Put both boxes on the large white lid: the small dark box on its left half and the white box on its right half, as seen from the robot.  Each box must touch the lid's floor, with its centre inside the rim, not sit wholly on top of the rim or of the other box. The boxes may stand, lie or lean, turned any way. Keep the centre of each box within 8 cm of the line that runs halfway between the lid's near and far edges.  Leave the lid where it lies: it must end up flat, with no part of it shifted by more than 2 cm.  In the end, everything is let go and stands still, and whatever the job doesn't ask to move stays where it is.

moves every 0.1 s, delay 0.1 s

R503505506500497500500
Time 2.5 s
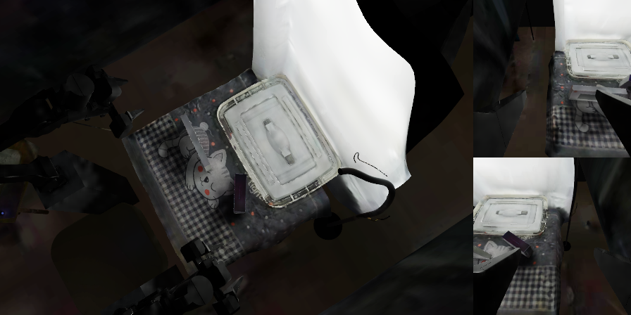C581 R501760226564566540553501415086 L437758331566564539551499414085

R510518523499490501500
R517536543497482502500
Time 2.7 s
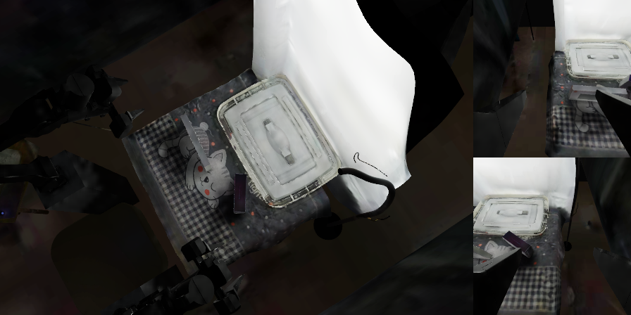C581 R503763229561566543557501418086 L437758331566564539551499414085

R519553557497474502500
R514565563498470501500
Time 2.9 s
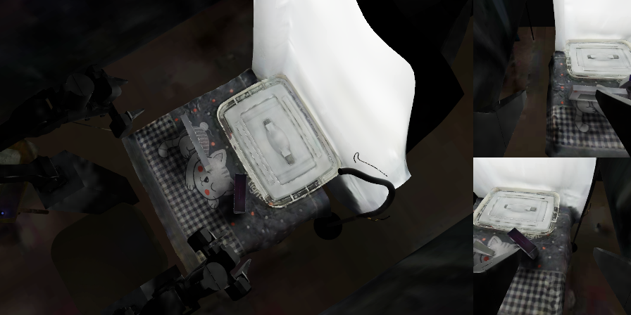C581 R507774240552568552570501429086 L437758331566564539551499414085

R507570560499470500500
R499566551500472500500
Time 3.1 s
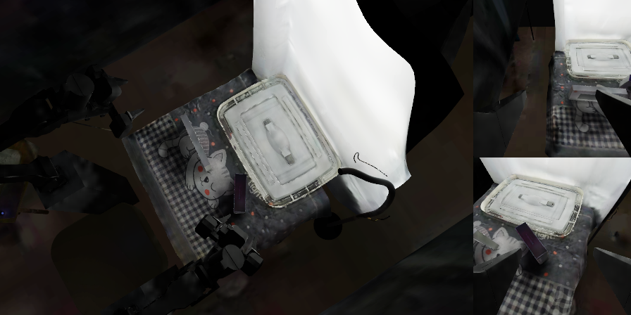C581 R508788252539569561584501445086 L437758331566564539551499414085

R495555538501477500500
R494535523501485500500
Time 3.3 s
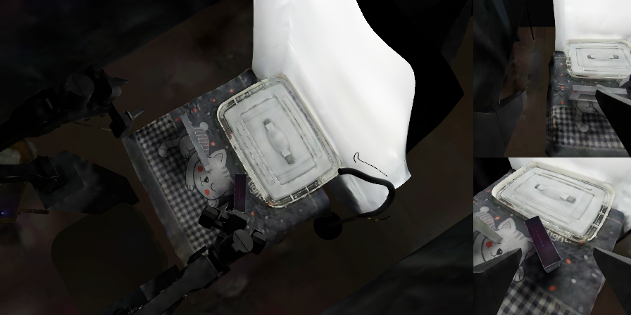C581 R507800260527568568592502461086 L437758331566564539551499414085

R497514509500494499500
R500502502
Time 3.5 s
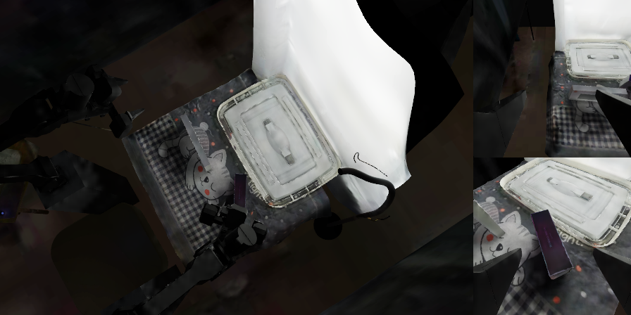C581 R506804263524568569594502466086 L437758331566564539551499414085

hold
hold
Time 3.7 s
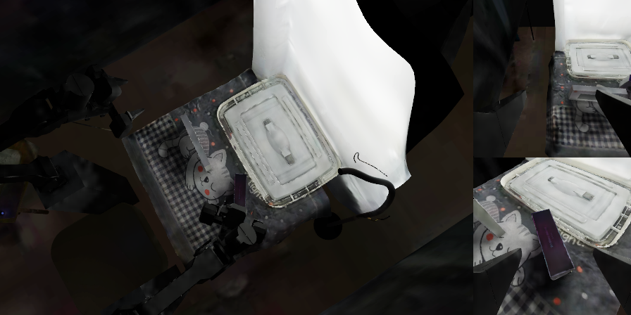C581 R506804263524568569594502465086 L437758331566564539551499414085

hold
R500504502
R499509504501499500500
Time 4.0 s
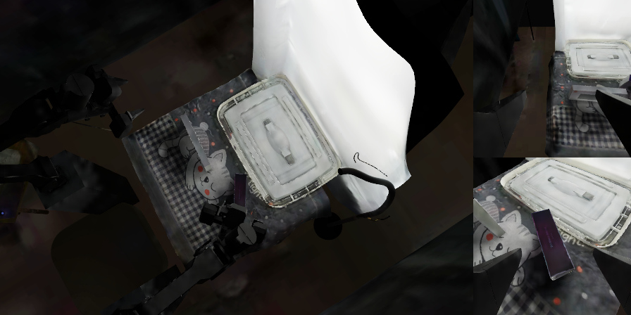C581 R506804263525568569594502465086 L437758331566564539551499414085

R499513504
R500513503500499501500
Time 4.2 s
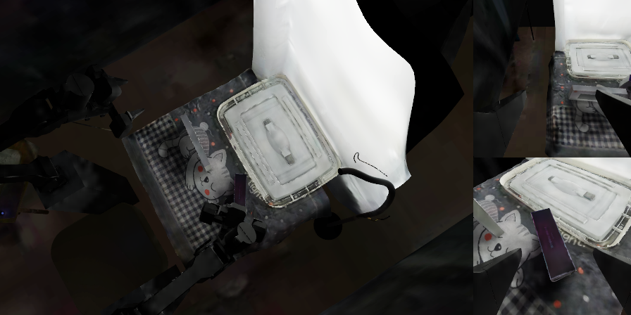C581 R506806264524567570594502466086 L437758331566564539551499414085

R500513504
R500513504
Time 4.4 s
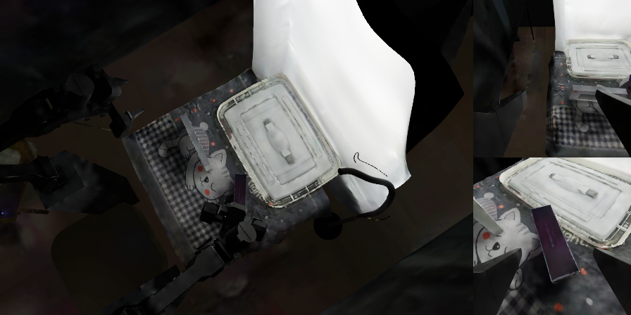C581 R506809264523568570594503466086 L437758331566564539551499414085

R500513504500499500500
R500513503
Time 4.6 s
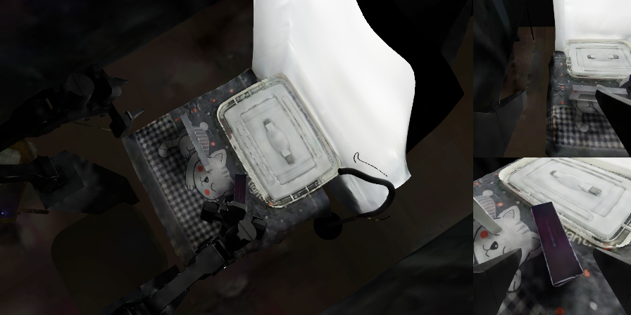C581 R506811265523568570594502467086 L437758331566564539551499414085

R500513503
R500512504
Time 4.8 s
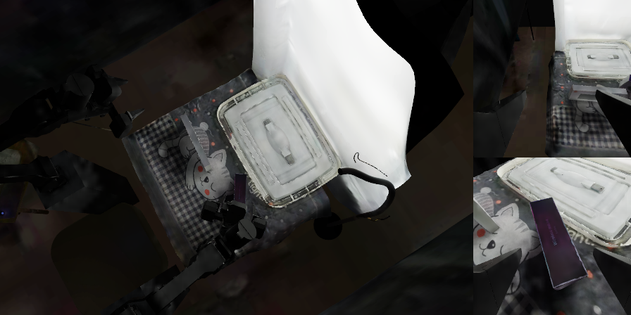C581 R506814266522568570594502467086 L437758331566564539551499414085

R500509503
R500506502
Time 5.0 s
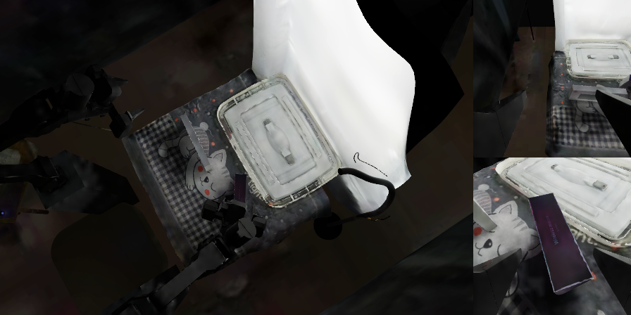C581 R506816267522568570595502468086 L437758331566564539551499414085

R497502502500500500460
R494501502500500500460
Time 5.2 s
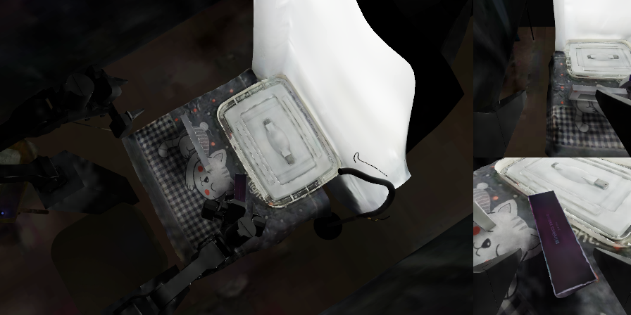C581 R505816267522568570595502468072 L437758331566564539551499414085

R492500502500500500460
R492500502500500500460
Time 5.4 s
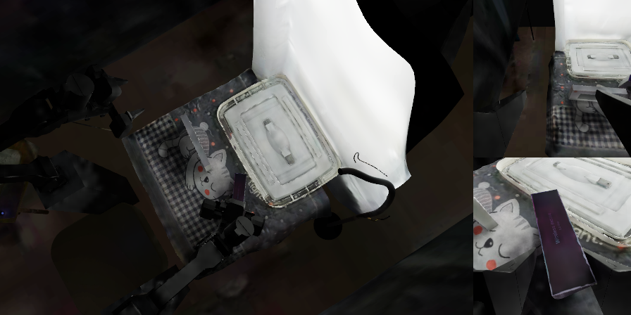C581 R504816267522568570595502468035 L437758331566564539551499414085

R495500501500500500465
R498500500500500500468
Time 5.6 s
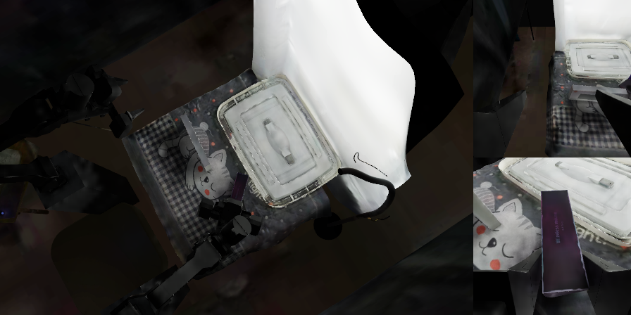C581 R502816268522568570595502468032 L437758331566564539551499414085

R500500500500500500469
R500500500500500500469
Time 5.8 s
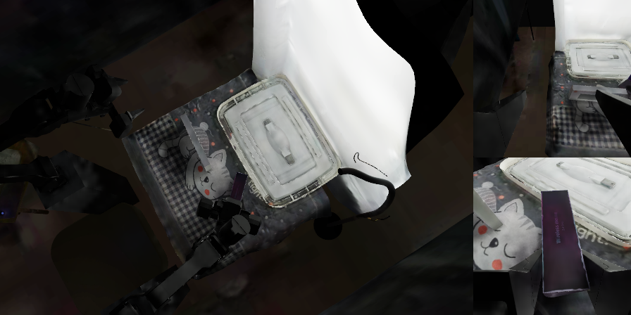C581 R502816268522568570595502468032 L437758331566564539551499414085

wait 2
R499494499
R498488498
R499486499
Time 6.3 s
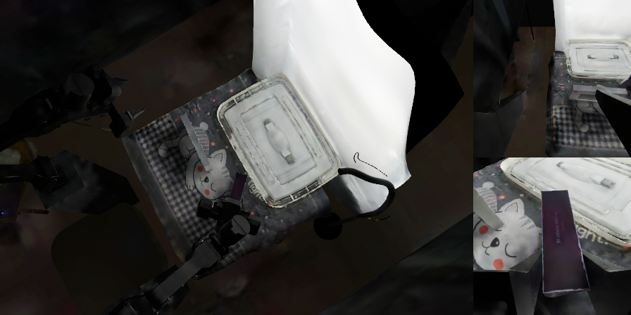C581 R502815267522568570595502468032 L437758331566564539551499414085

R500485500
R500485500
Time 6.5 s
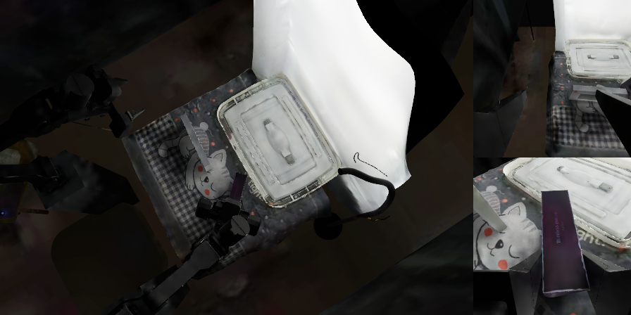C581 R502812267522568570595502468032 L437758331566564539551499414085

R500484500
R500486500
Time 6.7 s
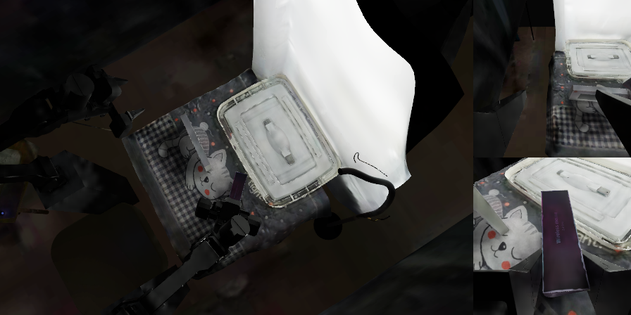C581 R502809267522568570595502468032 L437758331566564539551499414085

R502486501
R502485501
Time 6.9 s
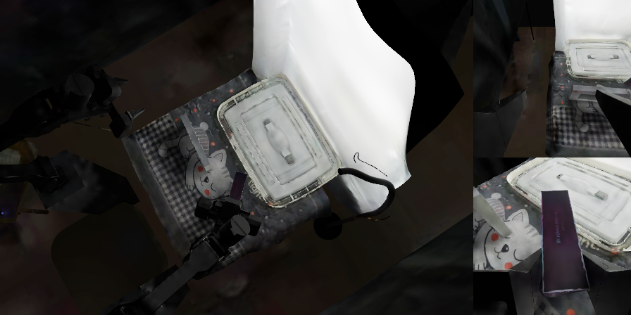C581 R502807267522568570595502468032 L437758331566564539551499414085

R502484501
R501486502
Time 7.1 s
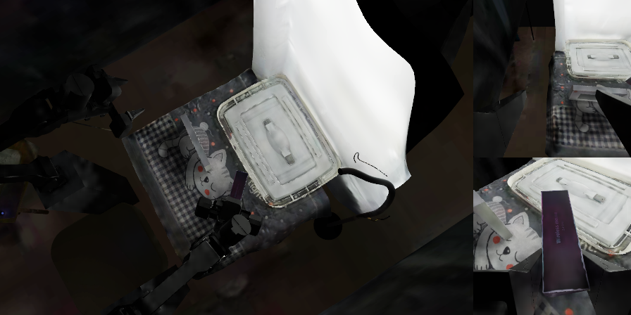C581 R503804268522568570595502468032 L437758331566564539551499414085

R501493501
R501497500
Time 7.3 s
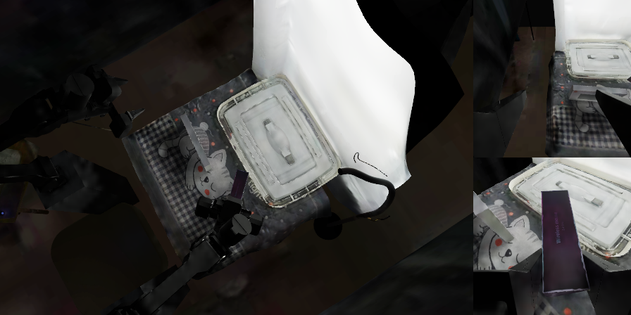C581 R503802268522568570595502468032 L437758331566564539551499414085

hold
hold
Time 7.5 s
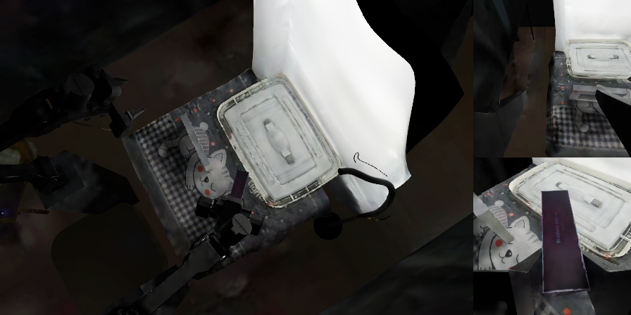C581 R503802268522568570595502468032 L437758331566564539551499414085

R501499502
R505498508500501500490
R509497516499502500490
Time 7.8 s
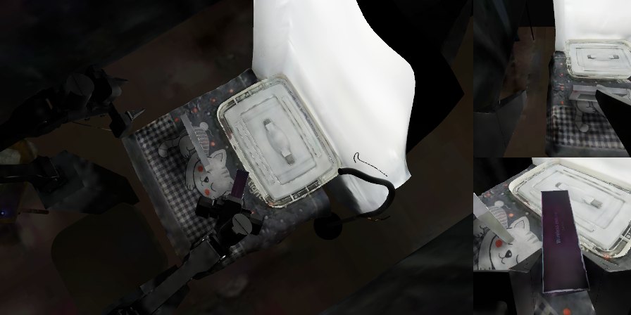C581 R504801269523568570595502467032 L437758331566564539551499414085

R512498523499503501490
R516497530499504500490
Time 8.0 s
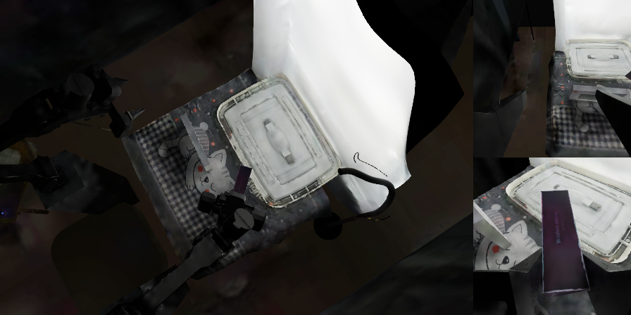C581 R506801273524568569594502466032 L437758331566564539551499414085

R518497535500504500490
R517498539500505500490
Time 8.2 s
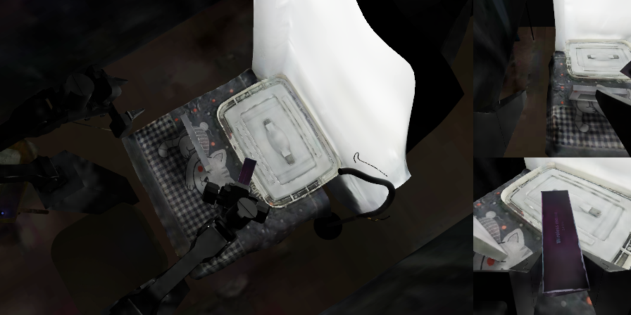C581 R510801280526569568593501463032 L437758331566564539551499414085

R515500543500505500490
R514502544499506500490
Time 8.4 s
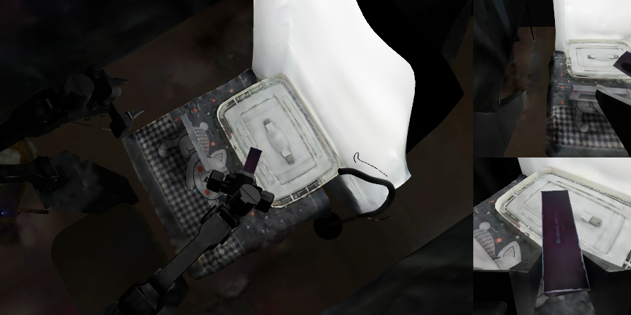C581 R513801289528569567591502459032 L437758331566564539551499414085

R512503545500506499490
R508504544501506499490
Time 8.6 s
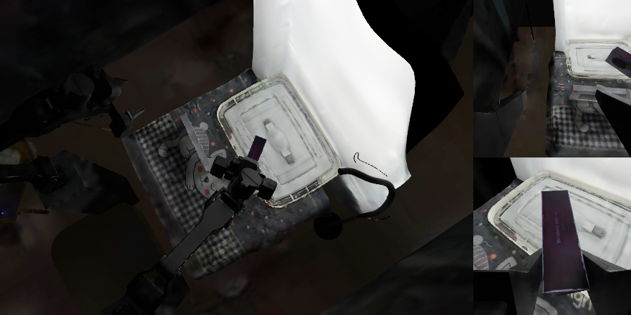C581 R515802298531569565590501456032 L437758331566564539551499414085

R505507542501506500490
R502508538501506500490
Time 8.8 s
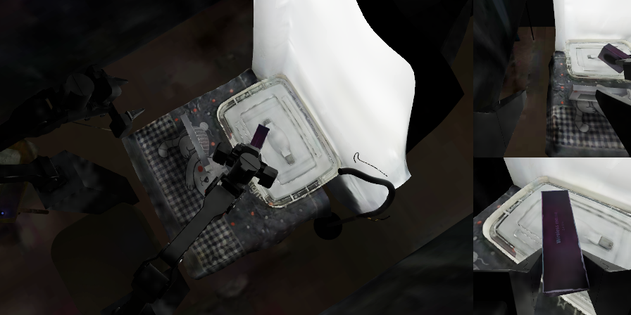C581 R516804306534569564588501452032 L437758331566564539551499414085

R499508534501505500490
R499506529501504499490
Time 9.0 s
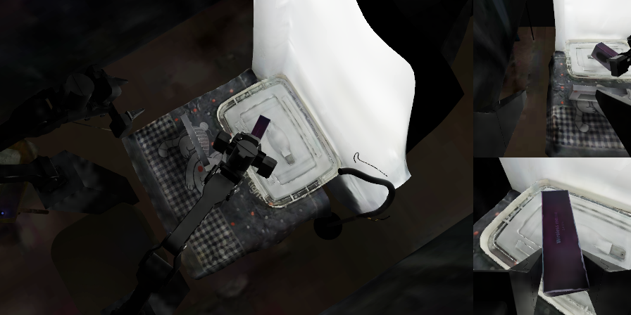C581 R516806313537568563586501449032 L437758331566564539551499414085

R498506523501504499490
R498505516501503500490
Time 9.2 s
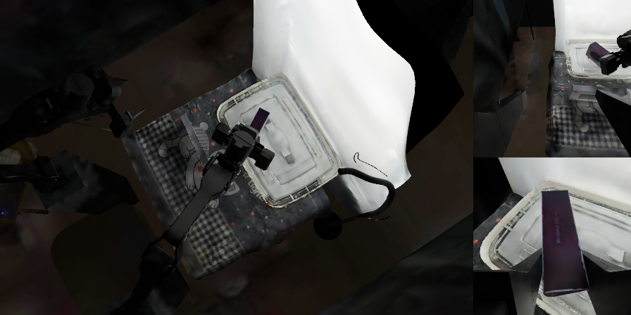C581 R515807318538568563585500448032 L437758331566564539551499414085

R498503510
R500501503
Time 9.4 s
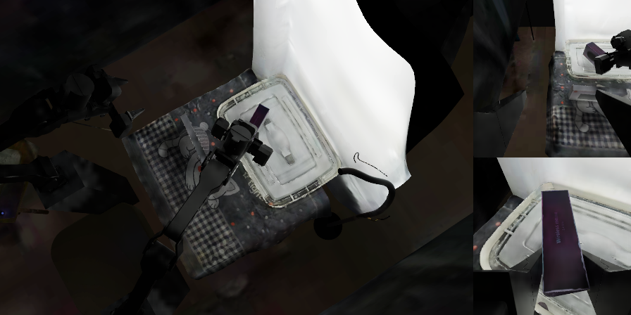C581 R515808321539568562584501446032 L437758331566564539551499414085

hold
hold
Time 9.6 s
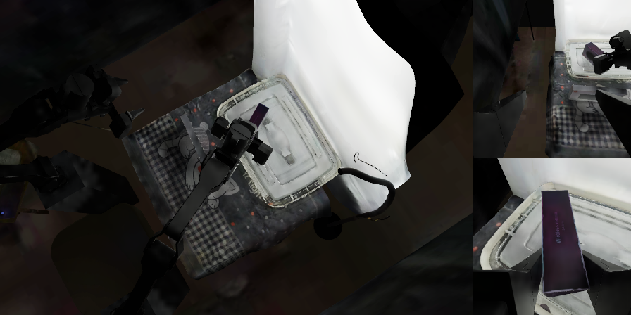C581 R515808321539568562584501446032 L437758331566564539551499414085

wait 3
R501504500
R500509501499500500490
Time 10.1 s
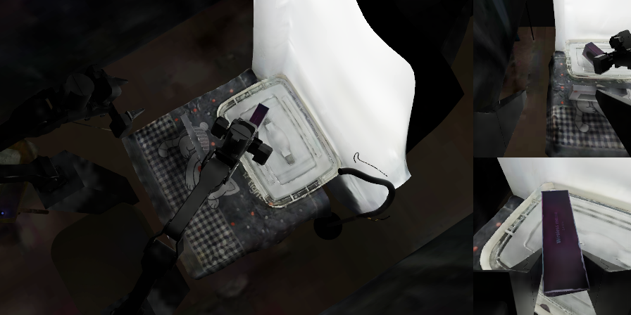C581 R515809321539568562584501446032 L437758331566564539551499414085

R500512500
R500512500
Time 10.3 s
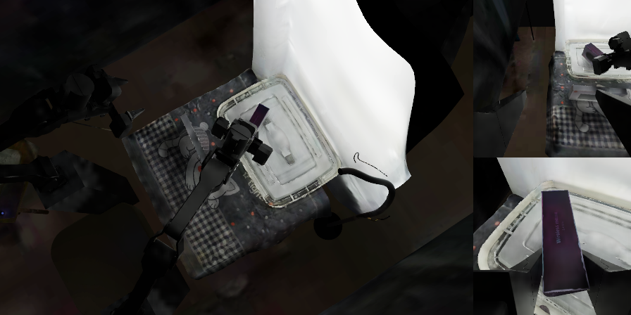C581 R515811321539568562584501446032 L437758331566564539551499414085

R501509500
R500506501
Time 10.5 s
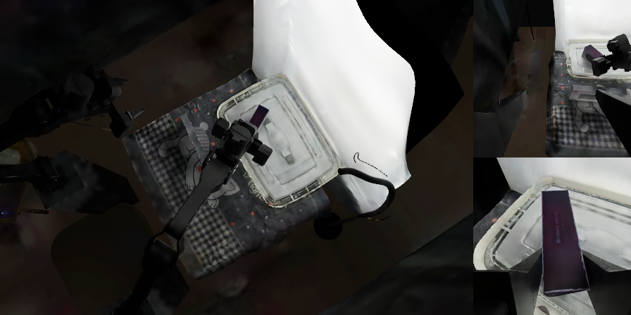C581 R515813321539568562584501446032 L437758331566564539551499414085

R500505500
R499505500
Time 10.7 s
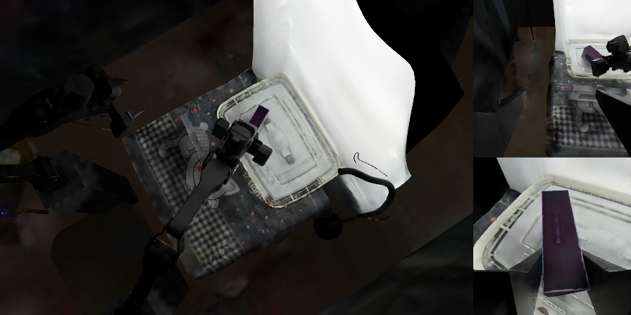C581 R515813321539568562584501446032 L437758331566564539551499414085

R499505499499501500540
R499505500499501500540
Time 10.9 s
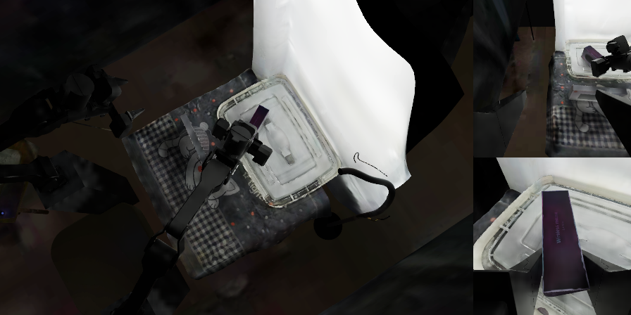C581 R515813321540568562584500446033 L437758331566564539551499414085

R500505499499500500540
R499504500499499501531
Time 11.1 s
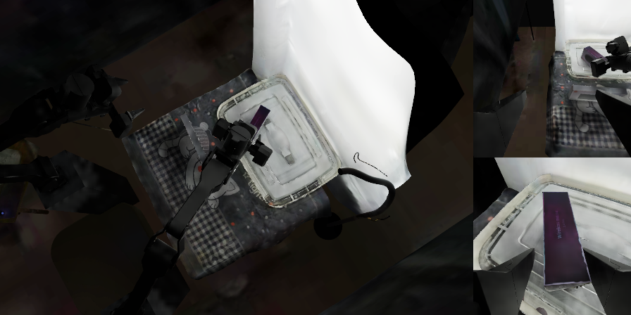C581 R515814320540568561584500445076 L437758331566564539551499414085

R499496499499500501510
R498490498500500500506
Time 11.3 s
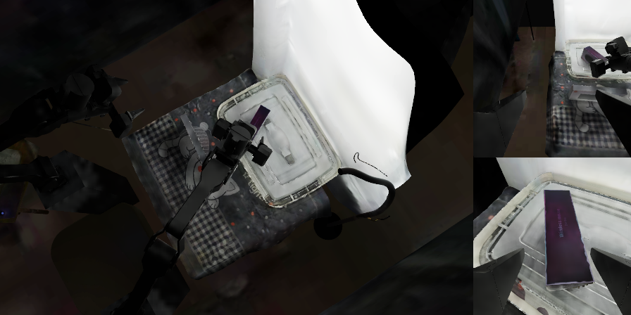C581 R515814320539569561584500446088 L437758331566564539551499414085

R498488496
R497488495
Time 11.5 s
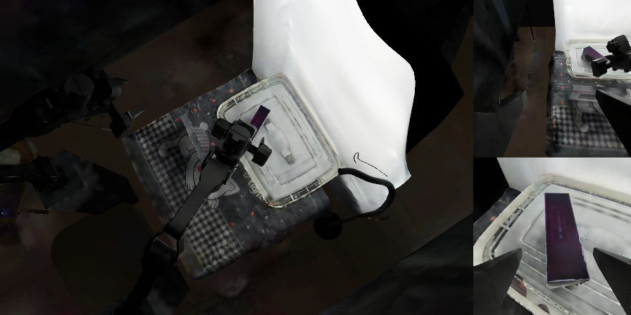C581 R515811320540568561584500446085 L437758331566564539551499414085

R497488494
R497489494
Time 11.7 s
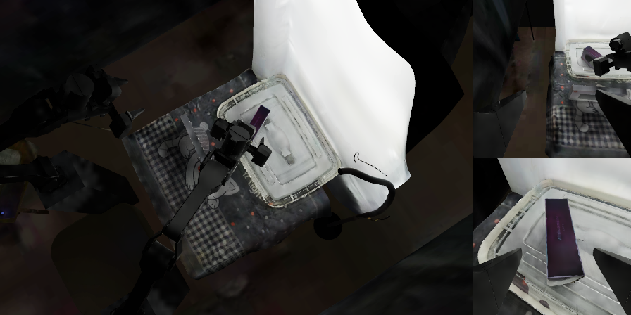C581 R514808319540568561584500446085 L437758331566564539551499414085

R497489494
R497488494
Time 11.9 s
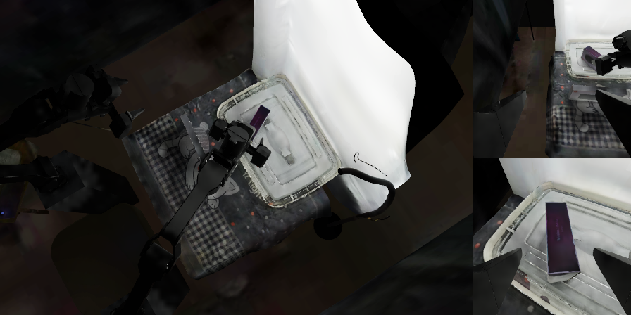C581 R513806318540568561584500446085 L437758331566564539551499414085

R497487494
R496489495
